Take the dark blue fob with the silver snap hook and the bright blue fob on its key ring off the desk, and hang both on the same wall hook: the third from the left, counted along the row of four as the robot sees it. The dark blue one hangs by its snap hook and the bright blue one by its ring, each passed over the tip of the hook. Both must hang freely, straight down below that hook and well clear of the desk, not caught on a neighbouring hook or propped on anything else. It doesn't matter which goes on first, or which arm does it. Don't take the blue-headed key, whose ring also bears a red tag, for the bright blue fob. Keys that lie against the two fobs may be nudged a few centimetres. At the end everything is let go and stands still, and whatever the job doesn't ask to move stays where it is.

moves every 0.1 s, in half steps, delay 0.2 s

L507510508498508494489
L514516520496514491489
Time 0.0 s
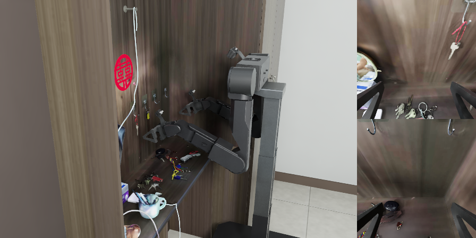C521 R506678759414538533536501593099e619688725 L463674654413535535538500593099e567687600

L524528527490522487482
L535542538488530481489
L539550543486532482482
L538554541486530482489
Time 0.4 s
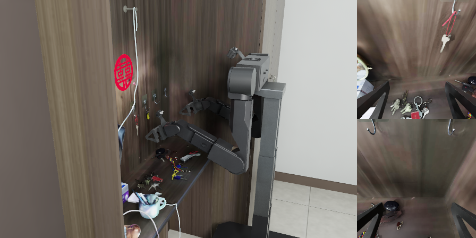C521 R506678759414538533536501593099e619688725 L467678658421542544548499588079e565687598

L541558544484530481482
L540556542482532481489
L524534527489520489494
L514530525488518492500
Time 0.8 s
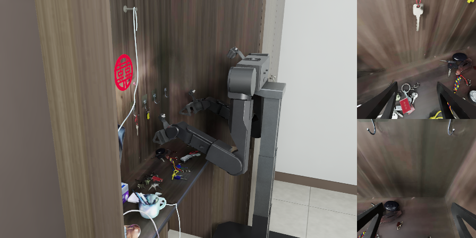C521 R506678759414538533536501593099e619688725 L475688667438556555566499575055e563685593

L526538537485526489500
L531548546482532488500
L532550543481532486500
L528550538480530487500
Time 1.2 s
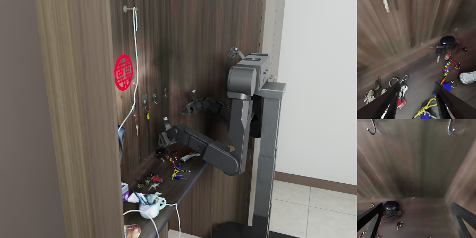C521 R506678759414538533536501593099e619688725 L481695672451565558576500565051e559685592

L526548537478530489500
L527548535479532491500
L524548533477532492500
L522548528475530493500
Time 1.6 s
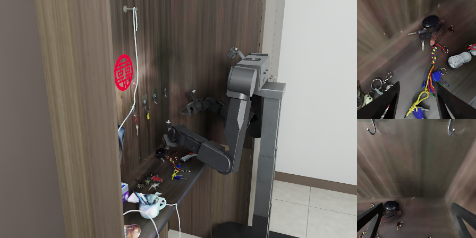C521 R506678759414538533536501593099e619688725 L488704680470576558588499547051e552683593

L517544527478530494500
L519542525478532494500
L515544522477532496500
L511540522476530499500
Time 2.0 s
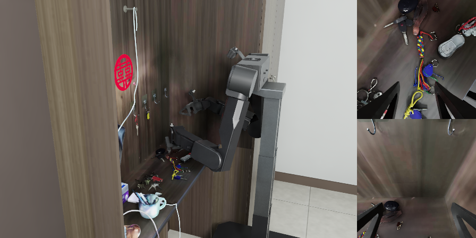C521 R506678759414538533536501593099e619688725 L495714686489586549597499523051e542681597

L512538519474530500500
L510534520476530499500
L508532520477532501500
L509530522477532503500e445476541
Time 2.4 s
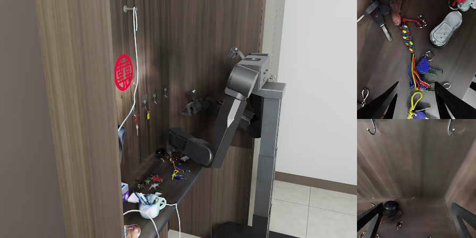C521 R506678759414538533536501593099e619688725 L498723688500594535600500501051e532679602

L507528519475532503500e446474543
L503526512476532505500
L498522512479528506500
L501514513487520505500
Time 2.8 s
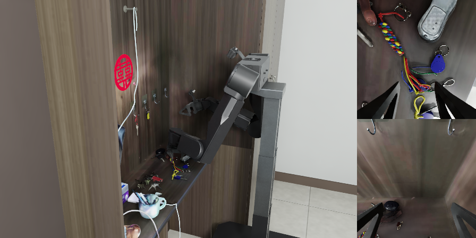C521 R506678759414538533536501593099e619688725 L500729690505598519598499479051e523675608

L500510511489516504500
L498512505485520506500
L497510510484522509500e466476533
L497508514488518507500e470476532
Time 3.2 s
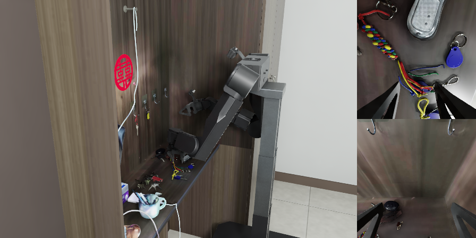C521 R506678759414538533536501593099e619688725 L500732690505599509594498465051e519672613

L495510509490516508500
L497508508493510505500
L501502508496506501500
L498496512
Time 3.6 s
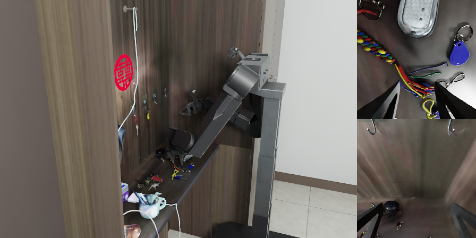C521 R506678759414538533536501593099e619688725 L500735690502600501590499456051e514669617

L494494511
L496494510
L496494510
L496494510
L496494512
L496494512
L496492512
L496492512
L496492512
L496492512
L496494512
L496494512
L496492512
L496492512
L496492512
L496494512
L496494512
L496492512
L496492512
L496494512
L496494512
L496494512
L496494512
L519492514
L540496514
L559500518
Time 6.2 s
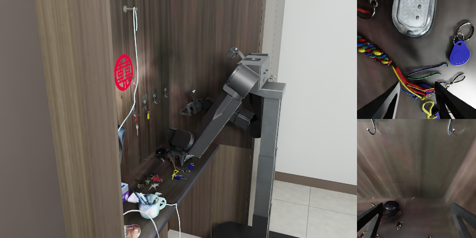C521 R506678759414538533536501593099e619688725 L500736690502600500589498455051e514669618

L574510513
L571510515
L556506516e516510502
L545504515e506504504
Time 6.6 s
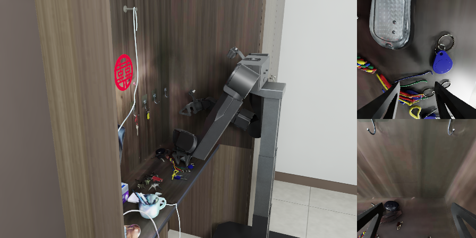C521 R506678759414538533536501593099e619688725 L508737690501600499589498455051e518672617

L532512509
L525520507
L522526500
L522526500
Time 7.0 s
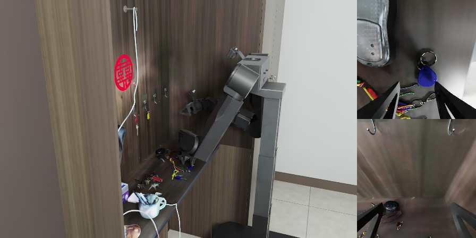C521 R506678759414538533536501593099e619688725 L515738692501600500589500454051e520673617

L520524503
L523522497
L522520491495500498500
L522522489495502498500e499498503
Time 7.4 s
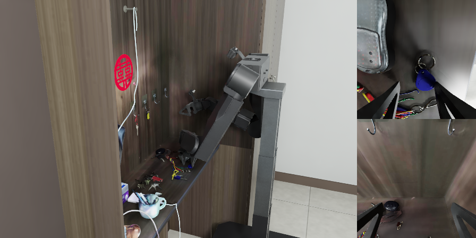C521 R506678759414538533536501593099e619688725 L515740693500600503589501454051e521674617

L522518489495502498500e496498501
L519512488493504499500
L517508489493502499492
L515506490496502500492
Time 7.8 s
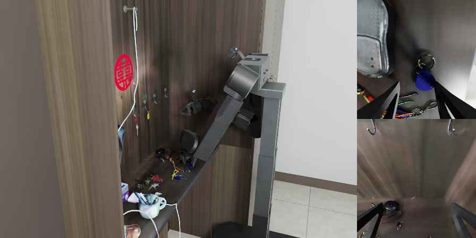C521 R506678759414538533536501593099e619688725 L516740695500600503589502454051e520673618

L512506493497502499485
L512506493497502499485
L510506494497502499485
L510506494497502499485
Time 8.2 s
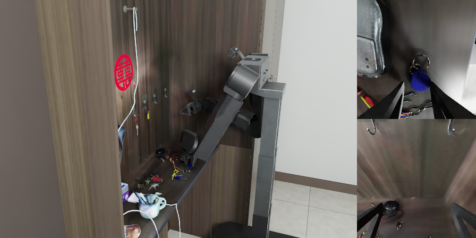C521 R506678759414538533536501593099e619688725 L517740694500600502589501454034e520673618

L510508494497500499485
L510508494497500499488
L508508493497502499492
L509506494497502499494
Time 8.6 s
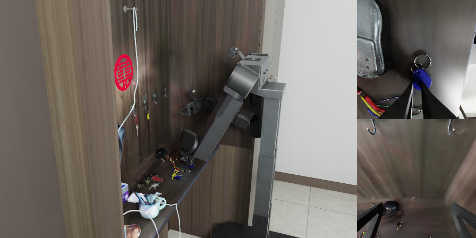C521 R506678759414538533536501593099e619688725 L517739694500600502588501453010e520673618

L506506493
L506506493
L506506493
L506506493
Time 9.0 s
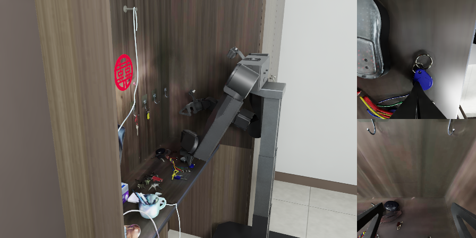C521 R506678759414538533536501593099e619688725 L518740694500600502588501453000e520674618

L506506493
L505506496
L505504496
L500500500
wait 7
L497490499501500502512
L497478499501500502512
L506472504503500501540
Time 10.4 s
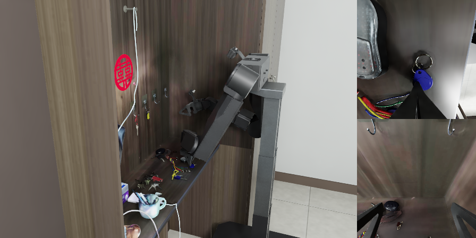C521 R506678759414538533536501593099e619688725 L518740694500600501588500453001e520674618

L510470509504500500540
L513478510506500500528e491494495
L510486509506500500510e488492496
L499490503
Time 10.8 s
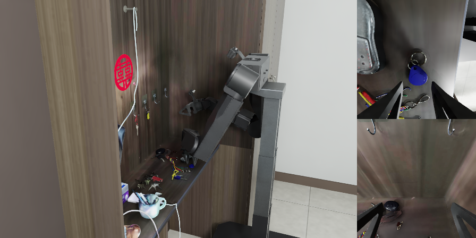C521 R506678759414538533536501593099e619688725 L519737693500600498588499453042e520674618

L488486507
L487484510
L487484510
L487484510
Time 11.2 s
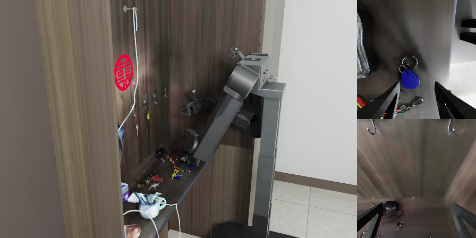C521 R506678759414538533536501593099e619688725 L522738692502600498588497453052e520673617

L488488507
L493492503
L496496501
L496496501
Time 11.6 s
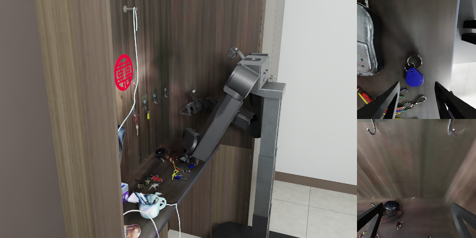C521 R506678759414538533536501593099e619688725 L521736693501600500588499453052e519673617

L496498501
hold
L498498501
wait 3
L496498501
hold
L496506500500492500500
L496518500500486500500
L501520497500492500500
L503524497497494499500
L509530496497494497500e500500506
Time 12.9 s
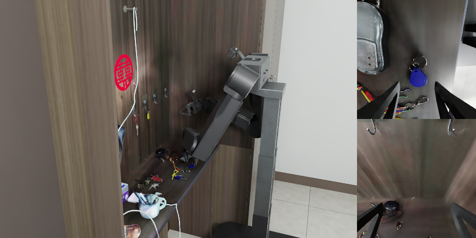C521 R506678759414538533536501593099e619688725 L519736694500600502590501457052e519673617

L511534496497494497500e501500508
L510532494
L506526498
L503522497
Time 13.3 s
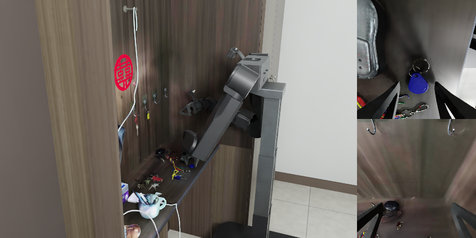C521 R506678759414538533536501593099e619688725 L520740694500600502592500460052e519673617

L502518495
L503514492496498500495
L503514490496498500495
L503510492496498500485
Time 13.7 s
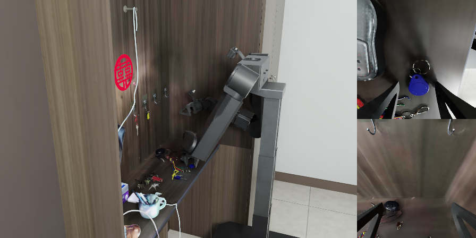C521 R506678759414538533536501593099e619688725 L519741694501600502591500459053e519673617

L506504500497498499485e495496504
L506504500497498499485e495496504
L504504499498500501485
L503504497500500500485
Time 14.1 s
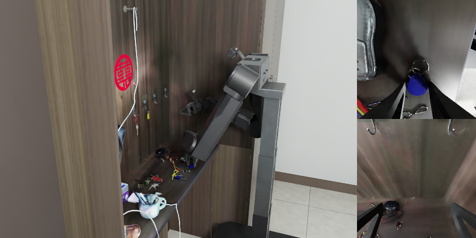C521 R506678759414538533536501593099e619688725 L520741694500600501592500461035e519673618

L503504497499500498485
L502506495497500499492
L502506495497500499492
L503504497499500498492
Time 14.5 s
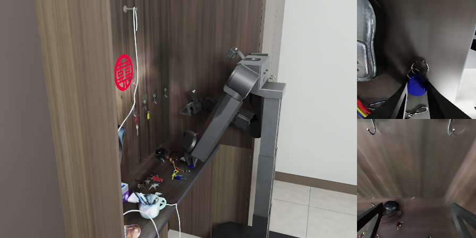C521 R506678759414538533536501593099e619688725 L520741694500600501592500461028e518672618

L503508497
L503510497
L502514495
L500500500500500500490
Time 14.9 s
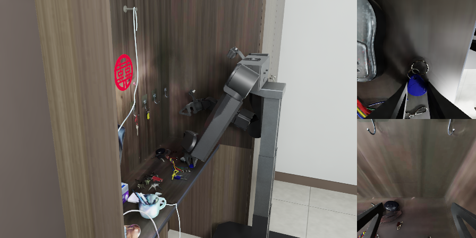C521 R506678759414538533536501593099e619688725 L520741694501600502592500461028e518672618

L500500500
hold
hold
hold
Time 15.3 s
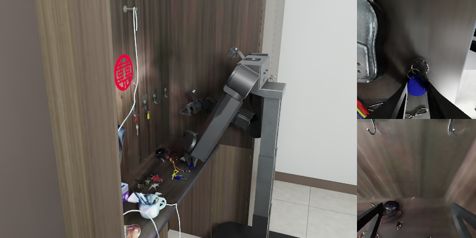C521 R506678759414538533536501593099e619688725 L520741695501600503592500461028e518672618

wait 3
L500488500
L500476500496500501490
L498460505498492501490
L496448512504484499490
L494438517508472499490
L493438516510464498490e494496485
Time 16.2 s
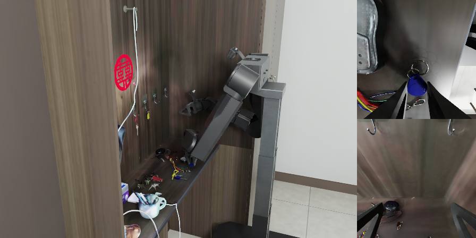C521 R506678759414538533536501593099e619688725 L520737693500600498593499464028e518672618

L499436520513462495490e491494488
L491434514509466501490
L481422527513464501490
L479414539518464502490e461468509
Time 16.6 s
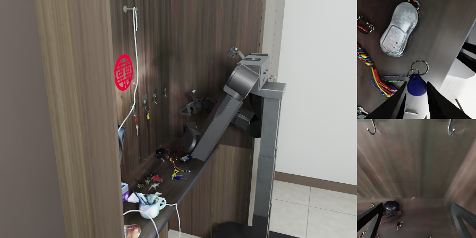C521 R506678759414538533536501593099e619688725 L517725696501600502600499491028e517671616

L476410542520468503490e446456515
L466408539518472508490
L470414538519470505490
L477418544521472504490
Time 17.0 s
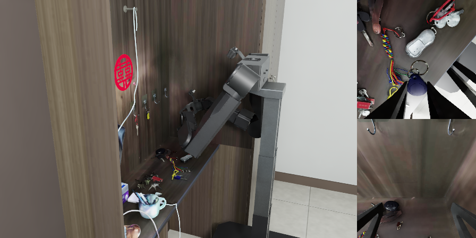C521 R506678759414538533536501593099e619688725 L511709703498599512598500520028e511666618

L473412552525474507490
L469408558527474509490e471466535
L469406564530476512490e471466542
L464408562530480516490
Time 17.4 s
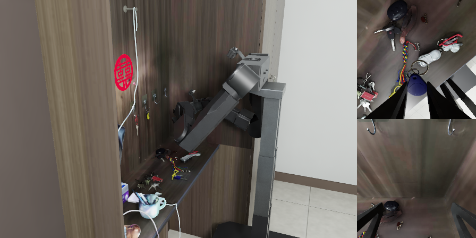C521 R506678759414538533536501593099e619688725 L504697708490597521592500540028e506662620

L472420559530480516490
L474426560531480513490e488478539
L468428556534482515490e485474534
L462430552530486522490
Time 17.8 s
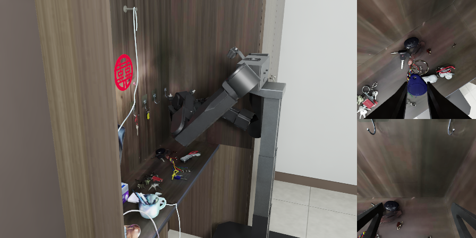C521 R506678759414538533536501593099e619688725 L494679720473589538581499559028e502656628

L474450549530488520490
L480458551531490518490
L473470541531488518490
L474486532530488516490
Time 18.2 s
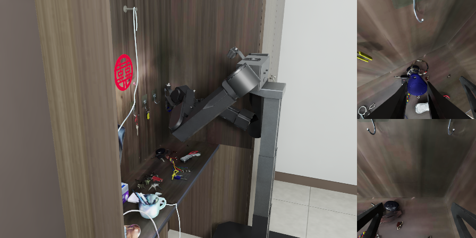C521 R506678759414538533536501593099e619688725 L486666729457574551575498566028e500653633

L481500527530490516490
L481502527530492516490
L482512524522494511490
L483522522512496504490
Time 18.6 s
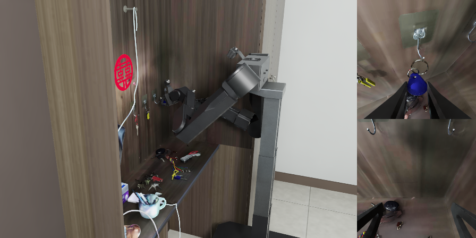C521 R506678759414538533536501593099e619688725 L479658737440548564571494571028e504657636

L488518518507498501490
L494524513
L500528511
L502528510
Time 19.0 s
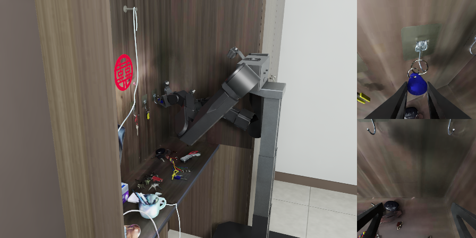C521 R506678759414538533536501593099e619688725 L474659740436538567570493571028e508660637

L504526511
L506520509
L506520509e502500506
L506522509e502500506
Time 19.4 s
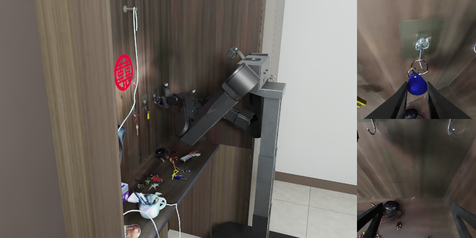C521 R506678759414538533536501593099e619688725 L473662742436538566570493572028e508661638

L503520507
L504514505
L507508506
L509506505
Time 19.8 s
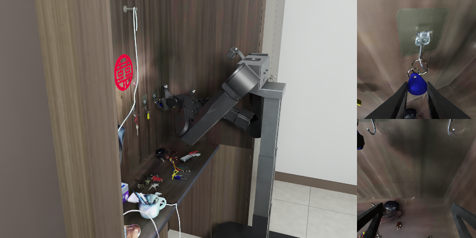C521 R506678759414538533536501593099e619688725 L473664742436539566569492572028e508661638

L509506505
L509506505
L509506505
L509506505
L507504506
L507502506
L503502503
hold
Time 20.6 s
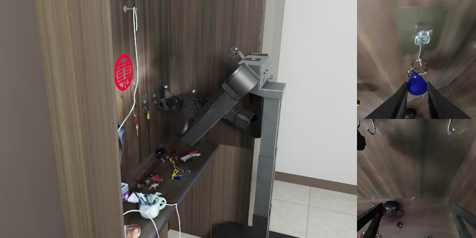C521 R506678759414538533536501593099e619688725 L473665743436539566569491572028e509661638

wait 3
L508504503
L512504508
L512506508
L509510505
L503512503
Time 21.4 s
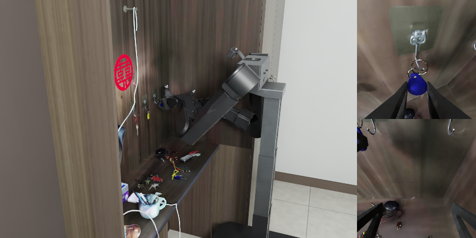C521 R506678759414538533536501593099e619688725 L474665744437539567570491571028e509661639

L503516501
L503514503
L503512501
L504510499e496496500
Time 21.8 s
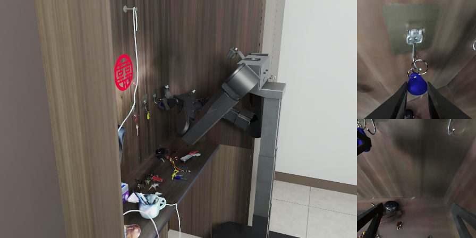C521 R506678759414538533536501593099e619688725 L474665745436538567570491571028e509661640

L504508499e496496500
hold
L493498494
L493498494
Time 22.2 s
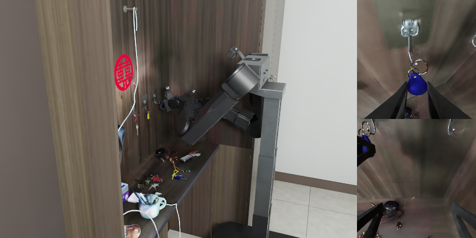C521 R506678759414538533536501593099e619688725 L476668746437540567570490571028e509661641

L493498494
L495496498
L497496499
L497496499
L497496499
L497496499
L497496499
L497496499
hold
L494500500
L490502502
L490504502
L490506502
L486510503
L484512504
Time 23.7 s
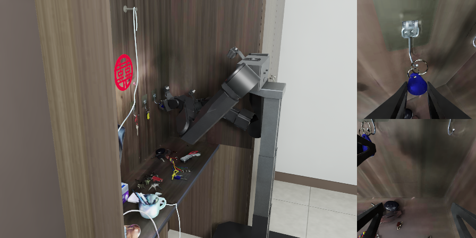C521 R506678759414538533536501593099e619688725 L475667746437539567570491571028e509661641

L484512502
L488510503
L490510506e493490505
L491508506e491490506
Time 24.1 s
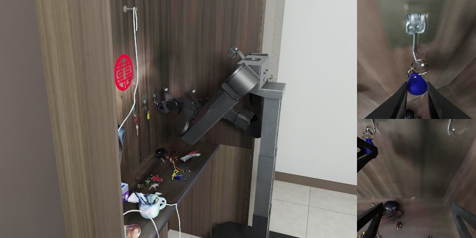C521 R506678759414538533536501593099e619688725 L473670746437539567570492571028e509661641

L493506505
L497512503
L499514503
L501510502
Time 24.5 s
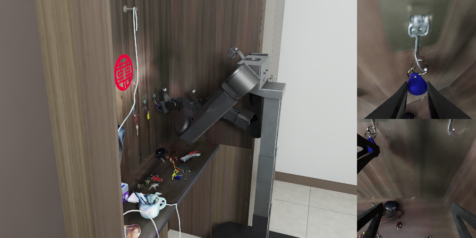C521 R506678759414538533536501593099e619688725 L471670747436538567570491571028e508660641

L503506503
L503506503
L503504503
L505502502
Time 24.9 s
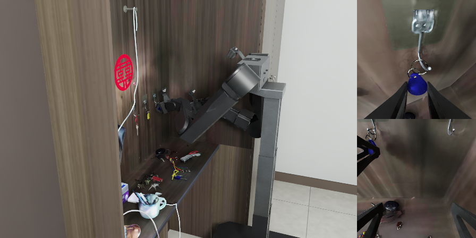C521 R506678759414538533536501593099e619688725 L470672747436539566569491572028e508660641

L506502504
L506502504
L506502504
L503502503
L505502502
L503502503
L503502503
L503502503
L503500503
L503502503
L503502503
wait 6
L502500499500500500516
L502500499500500500516
L502500499500500500512
